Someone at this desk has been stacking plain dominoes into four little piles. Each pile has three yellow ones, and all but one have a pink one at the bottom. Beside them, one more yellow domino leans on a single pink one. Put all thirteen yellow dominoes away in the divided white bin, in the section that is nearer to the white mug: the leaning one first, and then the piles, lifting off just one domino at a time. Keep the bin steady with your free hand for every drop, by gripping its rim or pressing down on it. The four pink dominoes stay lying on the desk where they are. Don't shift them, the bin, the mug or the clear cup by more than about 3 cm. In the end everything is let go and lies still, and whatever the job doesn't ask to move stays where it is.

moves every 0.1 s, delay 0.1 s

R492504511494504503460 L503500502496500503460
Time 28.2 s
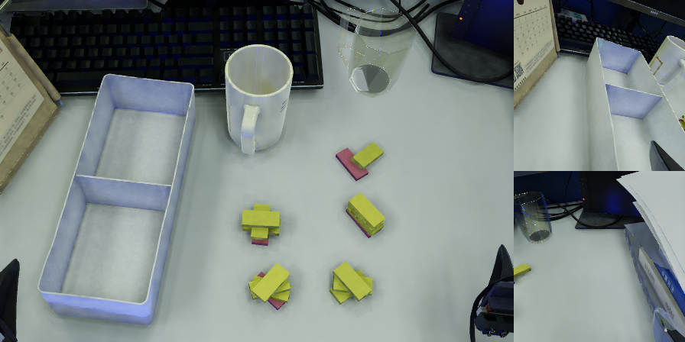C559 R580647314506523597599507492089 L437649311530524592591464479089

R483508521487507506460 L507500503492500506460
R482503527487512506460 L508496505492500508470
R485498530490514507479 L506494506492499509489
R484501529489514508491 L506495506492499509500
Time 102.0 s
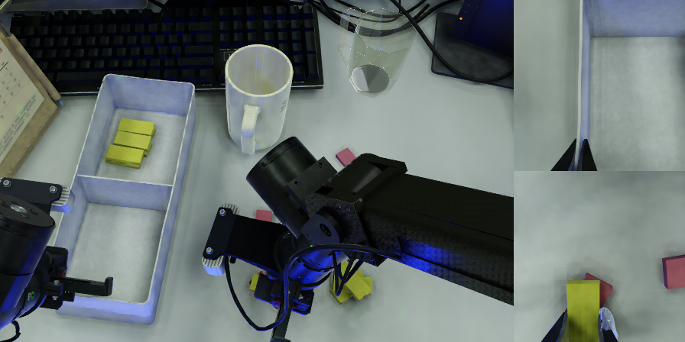C559 R512674314477597505525501597019 L451665317506582556599501488002

R500500500500500500491
R497486503503499504490
R493472506505499507490
R482462516507499509490
R473460525506498509490
R471468527505498508490
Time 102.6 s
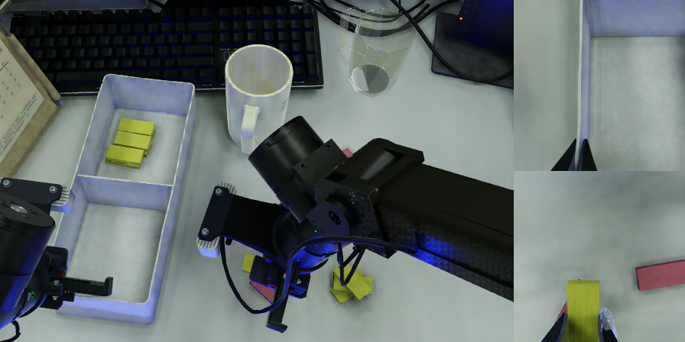C559 R508664318470595512525496597019 L451665317506582556599501488002

R473479524503498506490
R477485520502498505490
R475486522502498505490
R473486524502498505490
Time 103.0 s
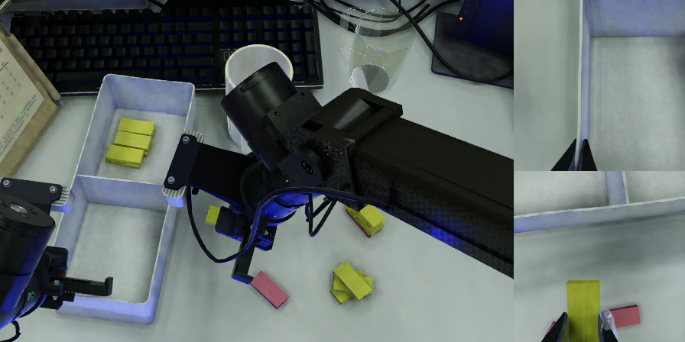C559 R498657328463591516524493597019 L451665317506582556599501488002

R474488523502499504490
R474489523502499503490
R473490524501498503490
R474491523501498503490
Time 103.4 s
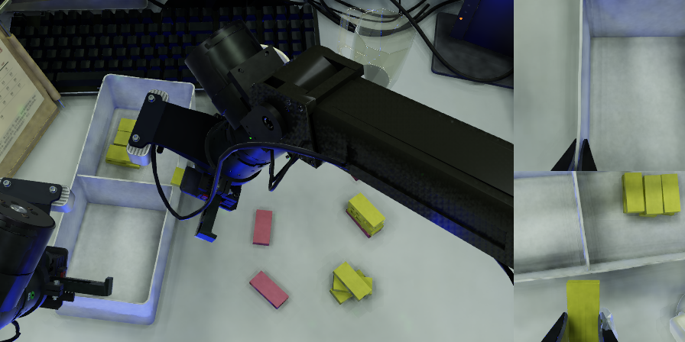C559 R488653338459589518523491597019 L451665317506582556599501488002

R474494522500498503490
R473497524
R473499523
R475507520499498501490
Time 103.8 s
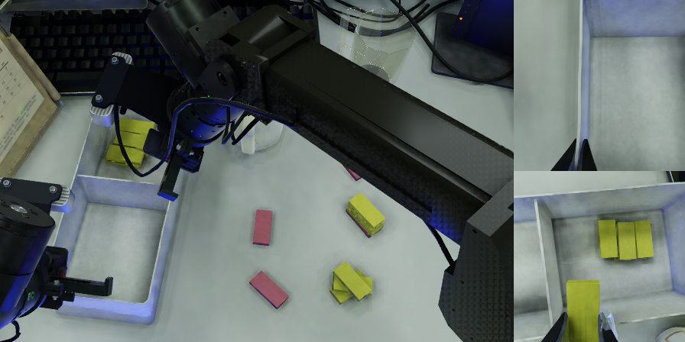C559 R477652348457588519522490597019 L451665317506582556599501488002

R477513518
R480515516498498502490
R487509510
R493509505
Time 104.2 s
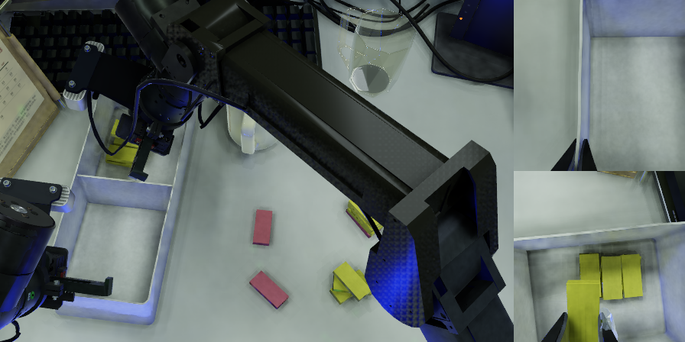C559 R469658355456588517521492597019 L451665317506582556599501488002

R496510503
R495512504
R495511503
R495508503
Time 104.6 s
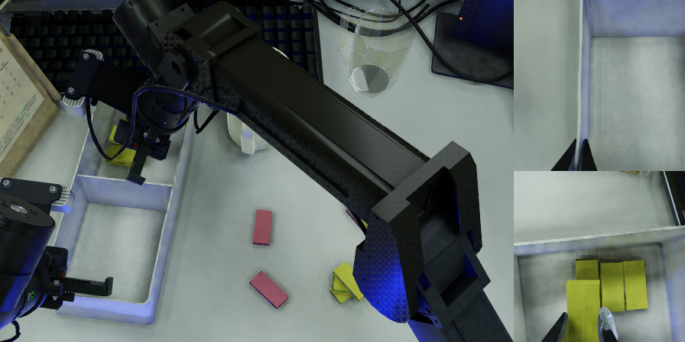C559 R468663356456589516521493598019 L451665317506582556599501488002

R495505503
R496504503
R496505502500499501490
R496505502
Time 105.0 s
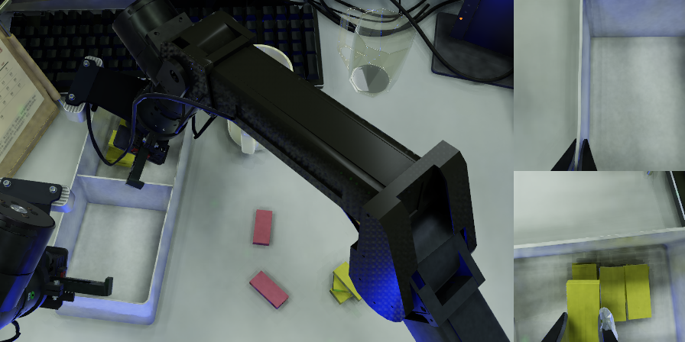C559 R467666357456588516521493598019 L451665317506582556599501488002

R497504502
R497499501
R497496501
R497495502
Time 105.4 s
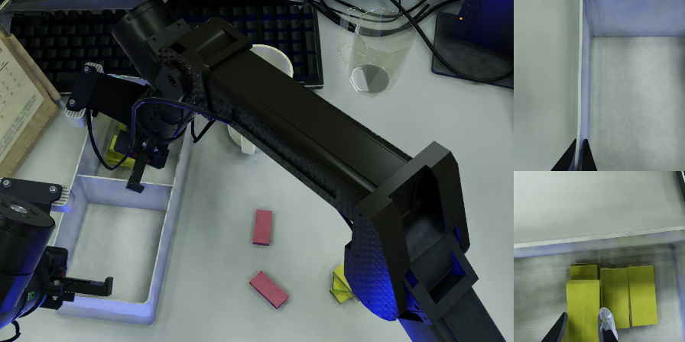C559 R467668357457589515520493598019 L451665317506582556599501488002

R497495501
R497496501
R498496501
R498496501
R499497501
R499497501
R500498501
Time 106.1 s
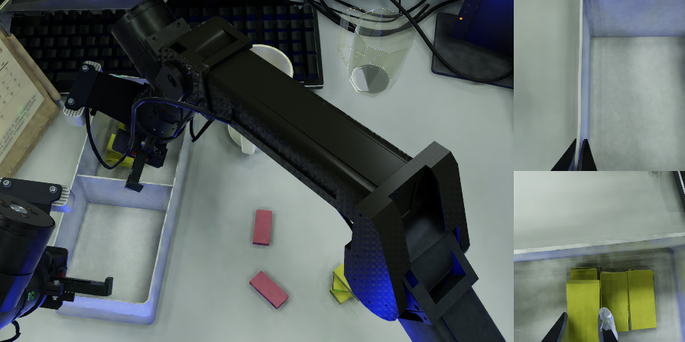C559 R467668357455588515520493598019 L451665317506582556599501488002

hold
hold
hold
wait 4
R500498500500500500516
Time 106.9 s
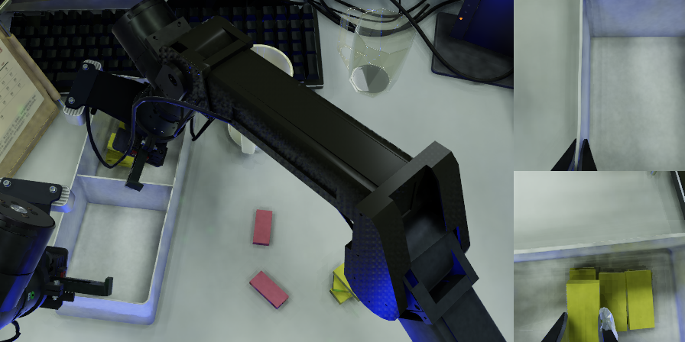C559 R467668358455588515520493598019 L451665317506582556599501488002

R500498500500500500516
R510482496500500500512
R521466492
R533455489498505499500
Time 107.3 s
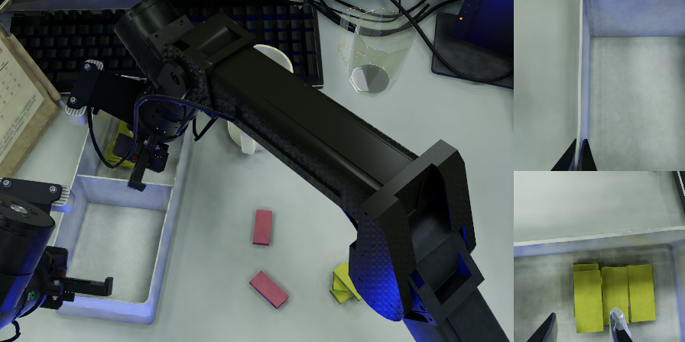C559 R469665356456588515519494598033 L451665317506582556599501488002

R540455488497511498500
R541471487495513496500
R539483489496513496500
R536489489496512496500
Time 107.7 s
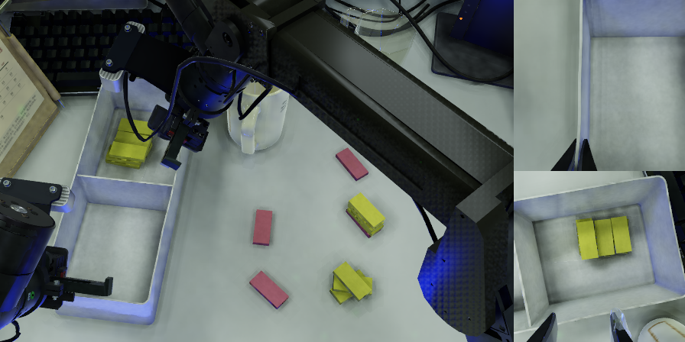C559 R482648352458589517530495595034 L451665317506582556599501488002

R525494494497508497500
R526497495498508497500
R532502491497509496500
R538500490497511496500
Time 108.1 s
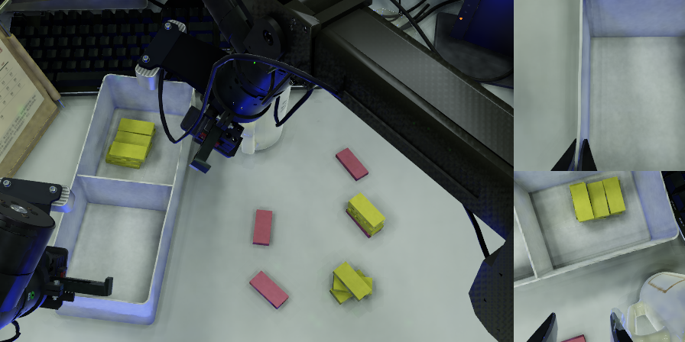C559 R493645348463591518539498592034 L451665317506582556599501488002

R526499496499508498500
R525504496499508498500
R530510493498509497500
R537511492497511496500
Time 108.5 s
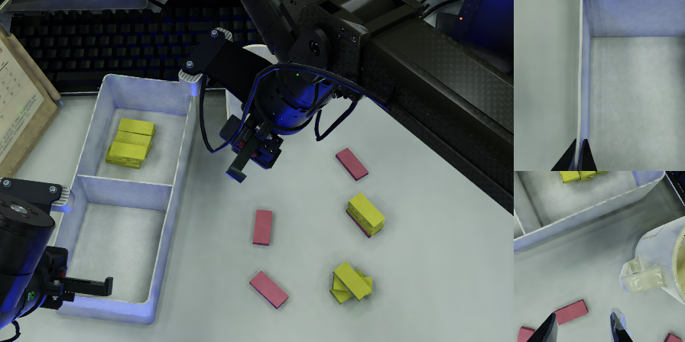C559 R504646345467593519549499587034 L451665317506582556599501488002

R526507497499508498500
R525509496499508498500
R528513494498509497500
R535515492497510496500
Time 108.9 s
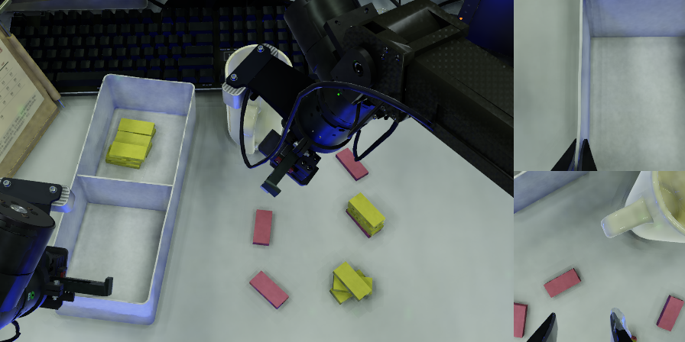C559 R515648342472594520557500582034 L451665317506582556599501488002

R525511496498508497500
R524511496498508498500
R528514494498509497500
R534516492497510497500
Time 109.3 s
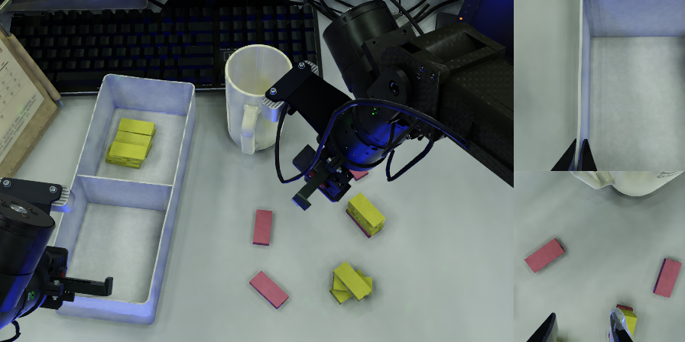C559 R525652339476595519565501576034 L451665317506582556599501488002

R525512495498507497500
R519512497499506498500
R516513497499506498500
R516513497499506497500
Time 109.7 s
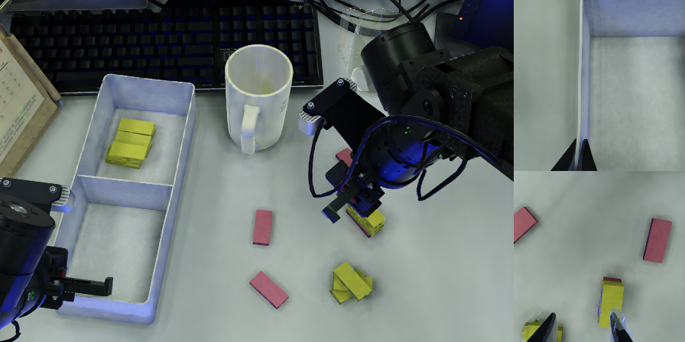C559 R534657337480596519572501570034 L451665317506582556599501488002

R514510498499505497500
R512508499499504498500
R510507499499503498500
R509507499499503498500
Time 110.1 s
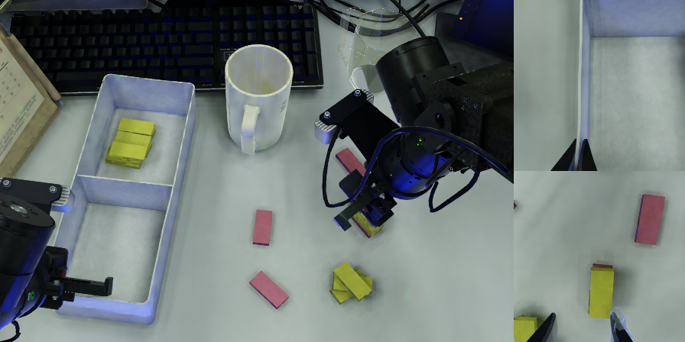C559 R539660336482597519575501566034 L451665317506582556599501488002

R508507498499503498500
R508507498499503498500
R509507498499503498500
R507505499499503499500
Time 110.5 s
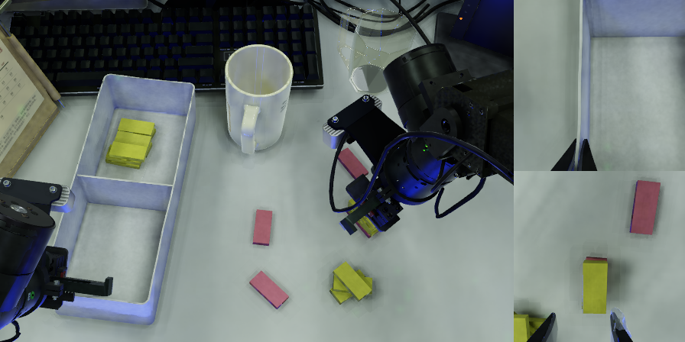C559 R541661335483597519577501564034 L451665317506582556599501488002

R504503500
R502503500
R501503500
R501503500
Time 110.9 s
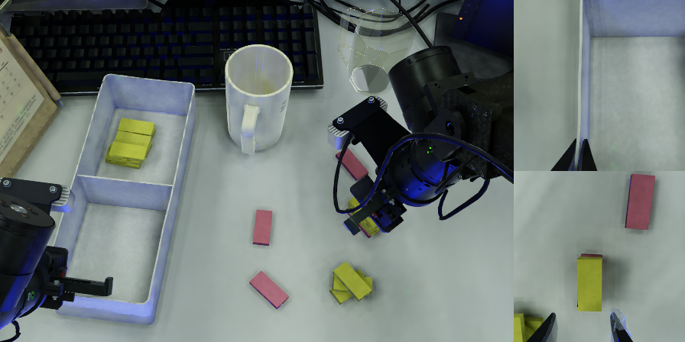C559 R542662335484597519578501563034 L451665317506582556599501488002

R502503499
R502502499
R501502500
R501502500
hold
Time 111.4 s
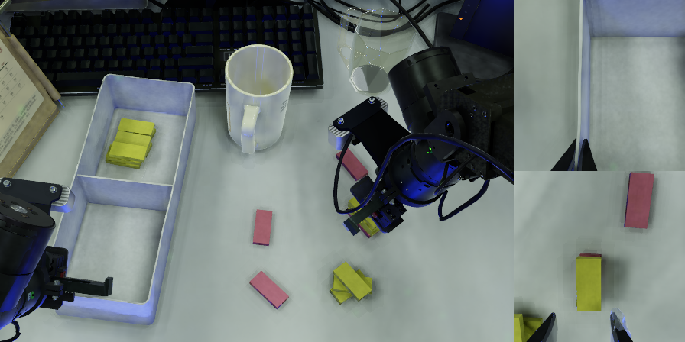C559 R542662335484597519578501562034 L451665317506582556599501488002

hold
hold
R499506501
R498511502
R498513504500499500500
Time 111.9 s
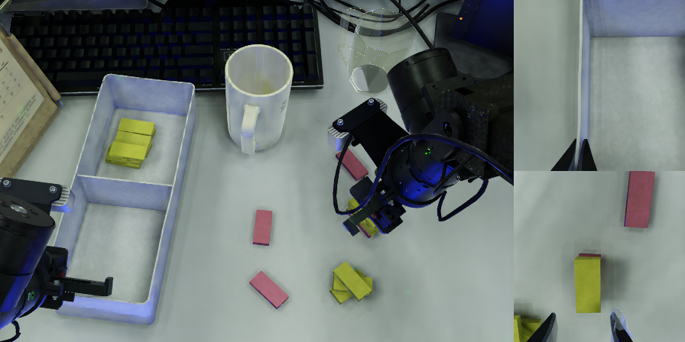C559 R542664335485597518578501562034 L451665317506582556599501488002

R498511504
R498508503
R498508502
R499507503
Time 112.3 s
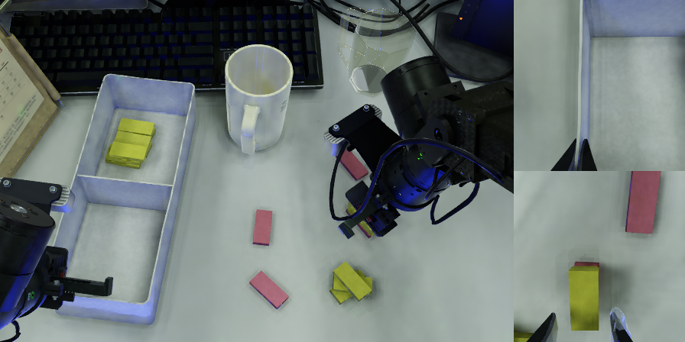C559 R542667336485597518578501562034 L451665317506582556599501488002

R499507502
R499506502
R499504501
R499502501
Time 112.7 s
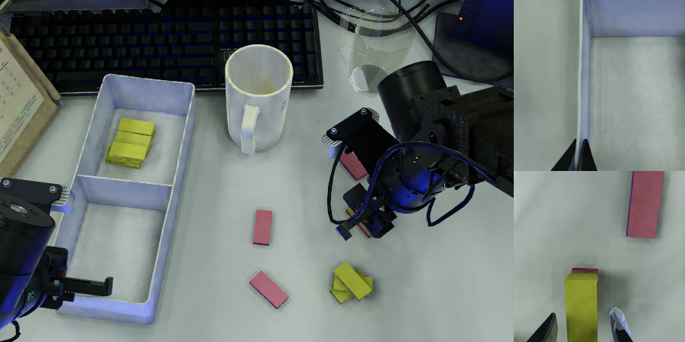C559 R542670337485597518578501562034 L451665317506582556599501488002

hold
hold
R499502500501499500476
R498502499501499500476
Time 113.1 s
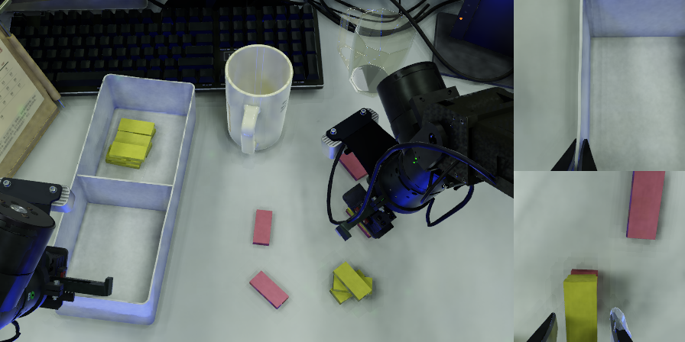C559 R542670337485597518578501562029 L451665317506582556599501488002

R499501499500499500486
R499501499500499500491
R496486500504495502491
R493471502507491503491
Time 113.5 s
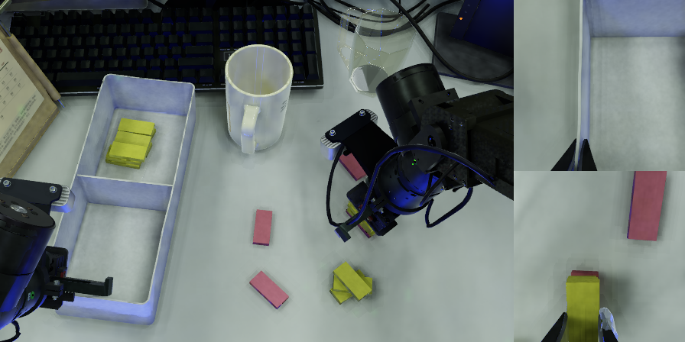C559 R541670337485597519578500563019 L451665317506582556599501488002

R478457507510488505490
R466452511510487505490
R461463511507488505490
R464474509505491504490
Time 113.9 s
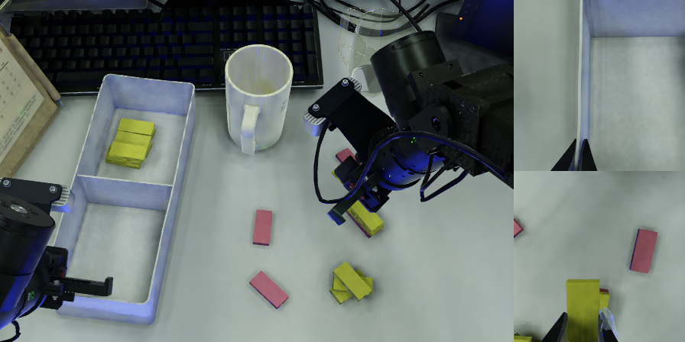C559 R533656341477593528568496573019 L451665317506582556599501488002

R466483509504492503490
R477489506503495502490
R476490507503495502490
R469490510503494502490
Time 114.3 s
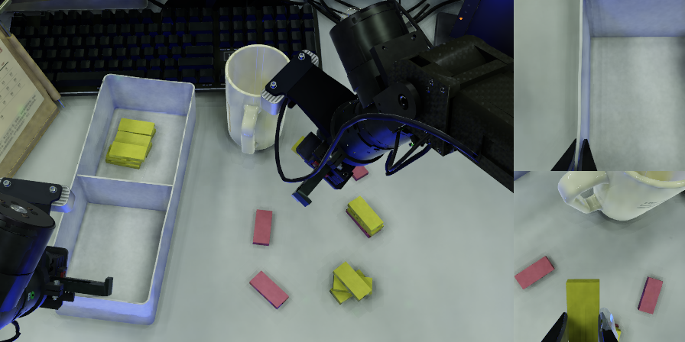C559 R522650344471591530562494578019 L451665317506582556599501488002

R463488512504492502490
R474492508503495502490
R475493508503495501490
R469493511503494502490
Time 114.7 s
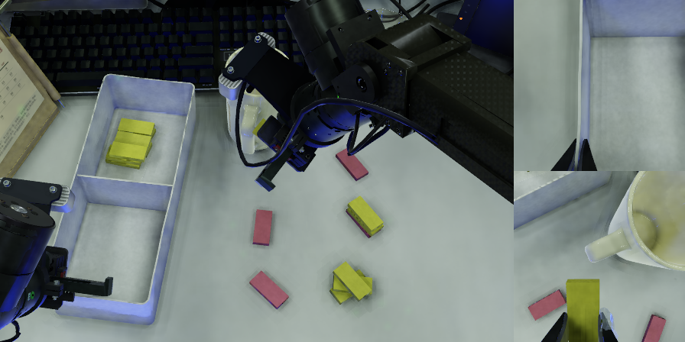C559 R511647348467589531556492583019 L451665317506582556599501488002

R463492512504492502490
R474494508502494501490
R474496508502495501490
R469497510502494501490
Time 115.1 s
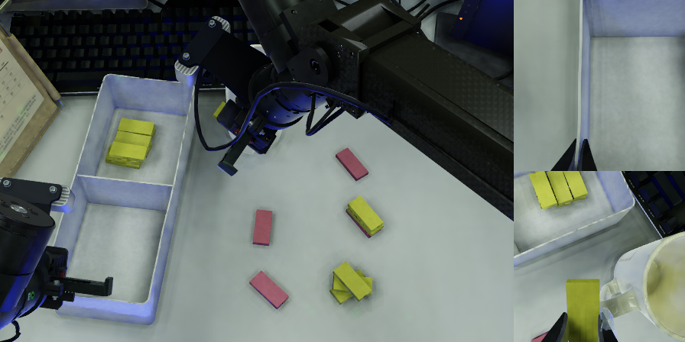C559 R500645352464588532550489586019 L451665317506582556599501488002

R462498511502492501490
R473498507501494501490
R474502506501494501490
R470504509501494500490
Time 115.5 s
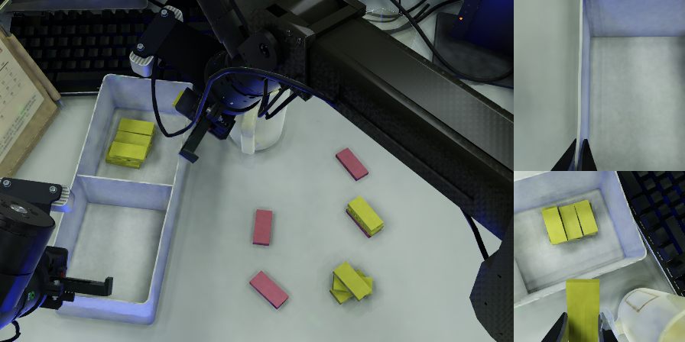C559 R488645356461587531543488589019 L451665317506582556599501488002

R463507510501492500490
R474506505500494500490
R479512504501494500490
R478518506501493500490
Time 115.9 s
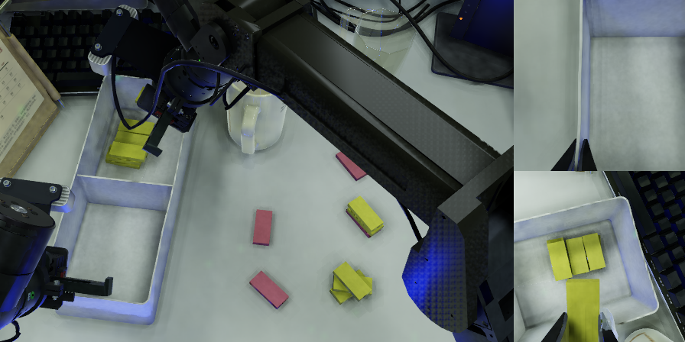C559 R477649360459587529536487592019 L451665317506582556599501488002

R474523507501492501490
R480518503500494501490
R488514502501495501490
R492512501501495501490
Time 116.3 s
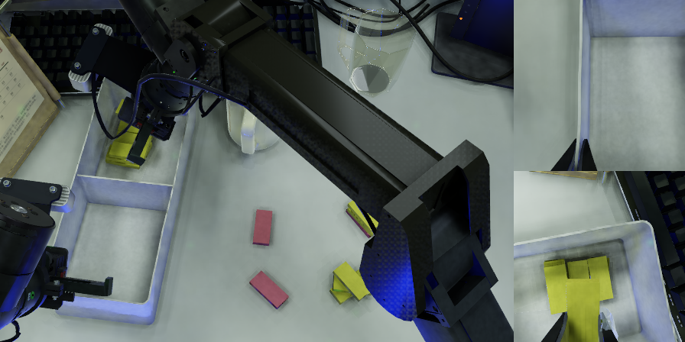C559 R470658362458587526529486595019 L451665317506582556599501488002

R493514502501496501490
R494514500500496500490
R495511501501497501490
R495506501501497502490
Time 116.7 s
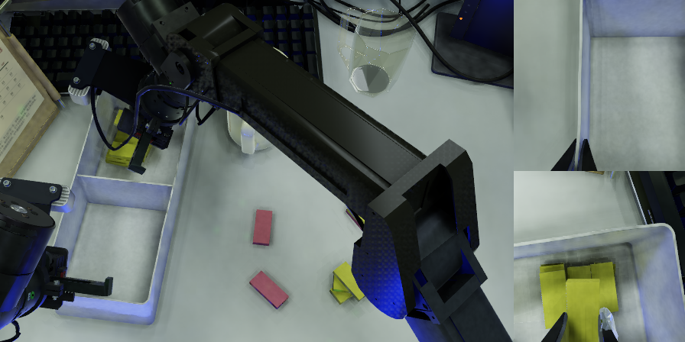C559 R469664363458587524525486596019 L451665317506582556599501488002

R495504501501497502490
R495503501501497502490
R496506501
R496506501
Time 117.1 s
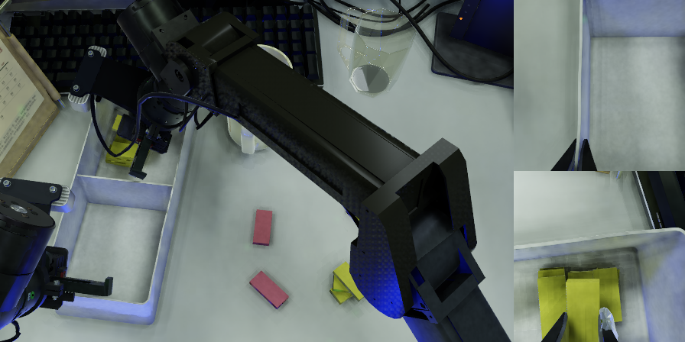C559 R468666363456587524523485596019 L451665317506582556599501488002

R497503501
R497500500
R497498500
R498498500
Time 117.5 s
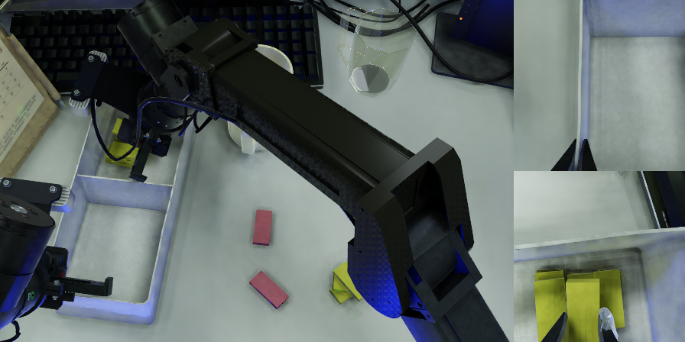C559 R468668363456587524523485596019 L451665317506582556599501488002

R498498500
R497498500
R498497500
R499498500
R499498500
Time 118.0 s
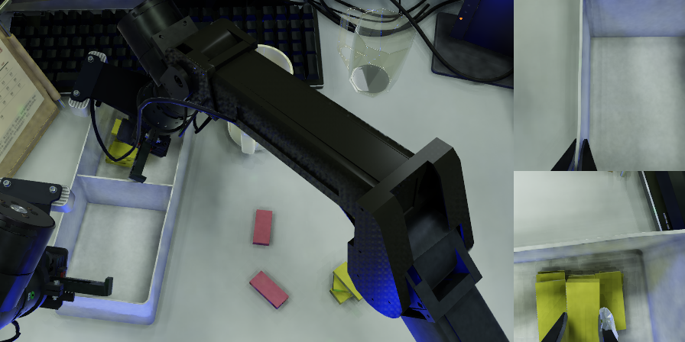C559 R467668363456586523522486596019 L451665317506582556599501488002

hold
hold
R500498500500499500516
R500498500500499500516
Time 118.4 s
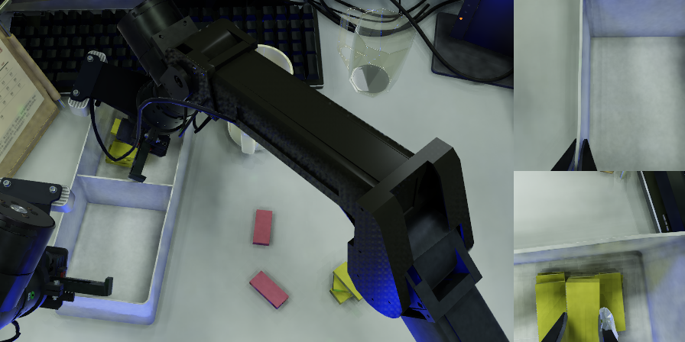C559 R467668363455586523522485596021 L451665317506582556599501488002

R510482494500499500512
R522469489
R533455485498506499500
R539451485497512498500
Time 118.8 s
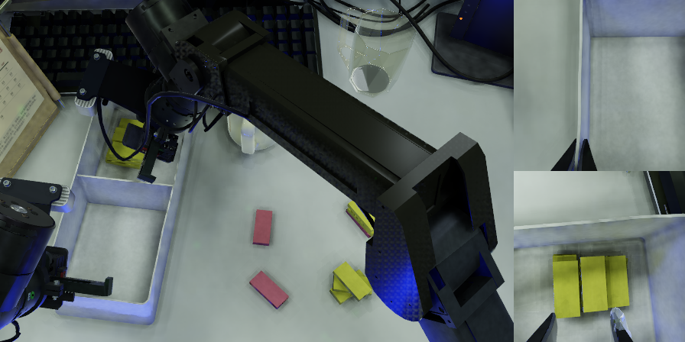C559 R472661360456587522521486597034 L451665317506582556599501488002

R541467485495513497500
R539480486495512496500
R537487486495511496500
R526491491497508497500
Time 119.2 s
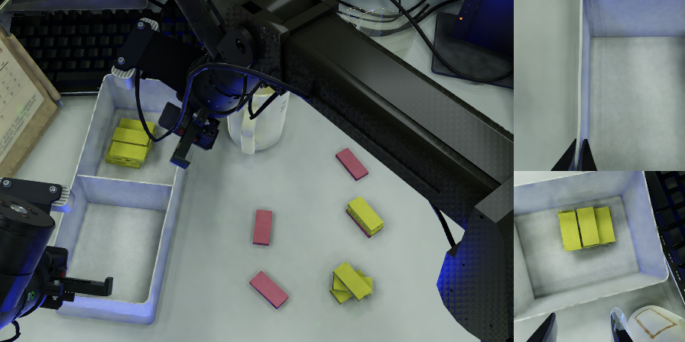C559 R486648354461589524534490593034 L451665317506582556599501488002

R527495492497508498500
R532499490496509498500
R538499489496510497500
R528497494498508498500
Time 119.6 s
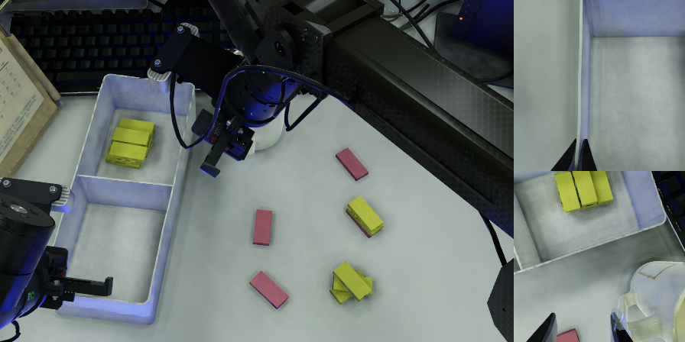C559 R497646350466591523543493590034 L451665317506582556599501488002

R527503494498508498500
R531509491497508498500
R537510490496510497500
R527505496498508498500
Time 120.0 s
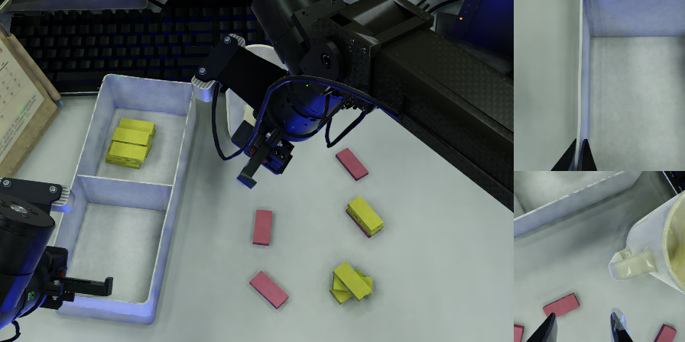C559 R508647346470593522551496586034 L451665317506582556599501488002

R526508495498508498500
R529513492498508498500
R536515491497510497500
R526510496498508498500
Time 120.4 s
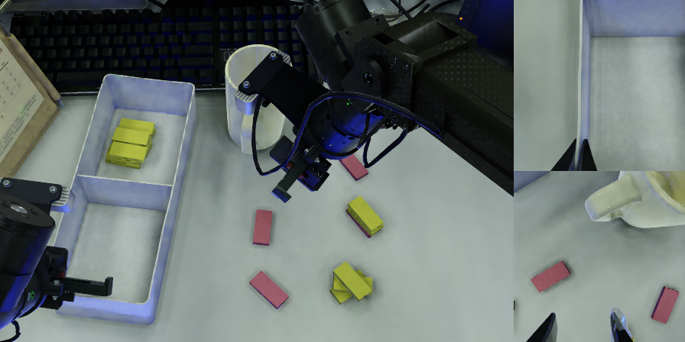C559 R519651343474594521559498580034 L451665317506582556599501488002

R524511496498507498500
R528515494497508498500
R534519492496510498500
R525513495498508498500
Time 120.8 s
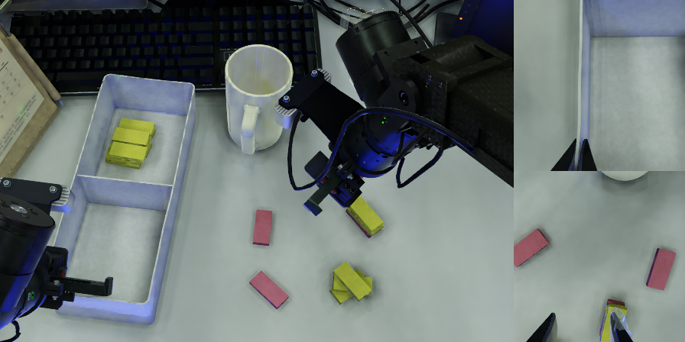C559 R529656340478596520567499574034 L451665317506582556599501488002

R518516496498507498500
R516519497498507498500
R518522496497507498500
R516519498498506498500
